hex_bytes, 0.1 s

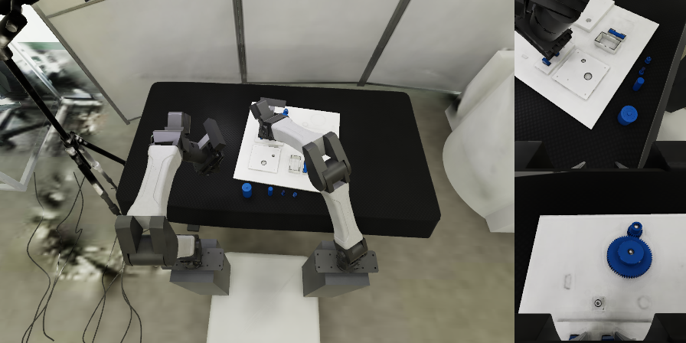R 40 927 659, 9 74 66, 98 3 -17, 29. L -143 786 436, 61 75 26, 39 0 -92, 30. Camera 955, -1 88 47, 100 1 0

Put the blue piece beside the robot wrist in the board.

8017F97EA7F87FC7E098D800800800800800800990
